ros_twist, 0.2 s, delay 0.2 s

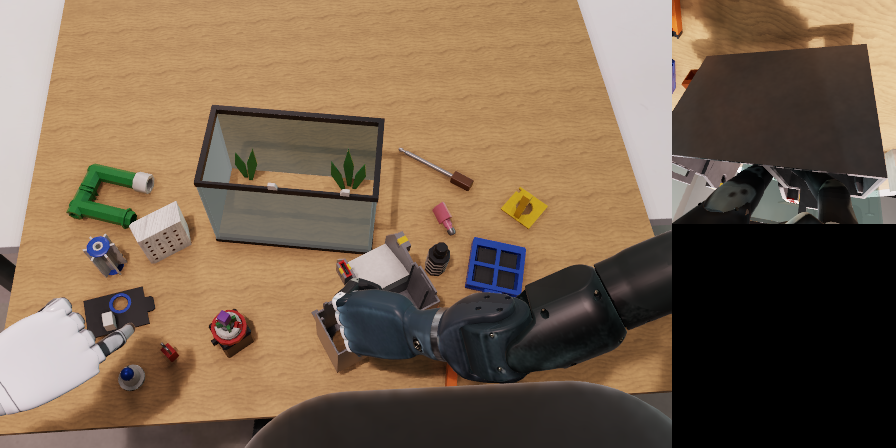R 369 -16 132, 67 3 -74, -22 96 -16, 6, tips 11 101 171, 12 131 180, -3 97 122, -22 100 124, -41 101 123. L 318 274 219, 53 -15 -83, 31 -88 35, 46, tips -10 90 176, -11 151 186, 4 98 123, 23 100 124, 41 103 123. Camera 109 34 886, 45 -2 -89, -5 -100 0

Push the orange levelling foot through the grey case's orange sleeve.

right_twist: {linear: {x: 0.009, y: 0.009, z: -0.020}, angular: {x: 0.01, y: -0.03, z: -0.10}}
right_gripper: {position: 0.000}
right_thumb: {thumb_x: 0.000, thumb_y: 0.000, thumb_z: 0.000}
right_index: {index_x: 0.000, index_y: 0.000, index_z: 0.000}
right_middle: {middle_x: 0.000, middle_y: 0.000, middle_z: 0.000}
right_ring: {ring_x: 0.000, ring_y: 0.000, ring_z: 0.000}
right_little: {little_x: 0.000, little_y: 0.000, little_z: 0.000}
left_twist: {linear: {x: 0.000, y: 0.000, z: 0.000}, angular: {x: 0.00, y: 0.00, z: 0.00}}
left_gripper: {position: 0.050}
left_thumb: {thumb_x: 0.000, thumb_y: 0.000, thumb_z: 0.000}
left_index: {index_x: 0.000, index_y: 0.000, index_z: 0.000}
left_middle: {middle_x: 0.000, middle_y: 0.000, middle_z: 0.000}
left_ring: {ring_x: 0.000, ring_y: 0.000, ring_z: 0.000}
left_little: {little_x: 0.000, little_y: 0.000, little_z: 0.000}
